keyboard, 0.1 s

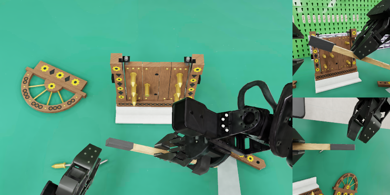R 33 645 253, -71 70 12, 8 -9 99, 12. L -101 619 232, 39 18 90, -13 98 -14, 35. Camera 832, 0 86 50, 100 0 0

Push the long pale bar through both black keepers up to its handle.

R> x12 L> d5 r1 s3 i2 j3
